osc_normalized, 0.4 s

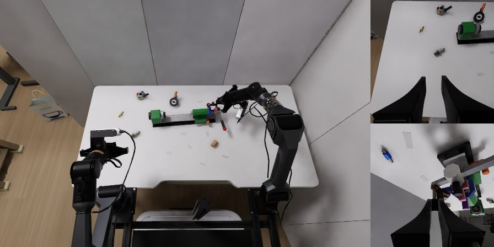R 463 -145 114, 28 58 -76, -90 43 0, 10. L 168 316 259, 64 3 -77, 6 -100 1, 22. Camera -126 32 1012, 46 0 -89, 0 -100 0

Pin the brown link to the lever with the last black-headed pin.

[-0.006, 0.009, -0.013, 0.000, 0.000, 0.000, 1.00, 0.000, 0.000, 0.000, 0.000, 0.000, 0.000, 0.51]
